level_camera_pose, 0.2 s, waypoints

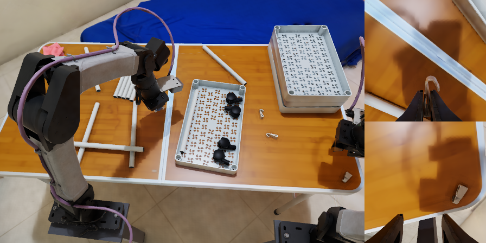R 402 625 257, -1 100 3, 92 2 -39, 36. L -114 657 434, 9 99 6, 56 0 -83, 6. Camera 731, -4 87 50, 100 5 0
R600656314499600503592502461036 L472664358509599506556500417006

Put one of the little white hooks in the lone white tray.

R605658309498600501584502446035 L483661356512599505542499409000
